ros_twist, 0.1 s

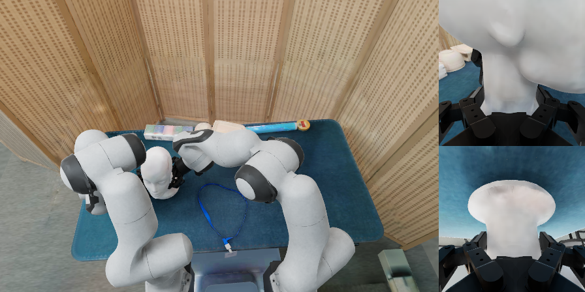R 402 298 94, -24 73 -63, -95 -31 0, 78. L 393 327 96, 30 -91 -29, -95 -31 0, 78. Camera -176 32 1198, 57 1 -82, 1 -100 -1

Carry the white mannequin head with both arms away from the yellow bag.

right_twist: {linear: {x: -0.021, y: 0.045, z: -0.066}, angular: {x: 0.00, y: 0.02, z: 0.06}}
right_gripper: {position: 0.038}
left_twist: {linear: {x: -0.025, y: 0.045, z: -0.066}, angular: {x: 0.01, y: 0.02, z: 0.05}}
left_gripper: {position: 0.038}
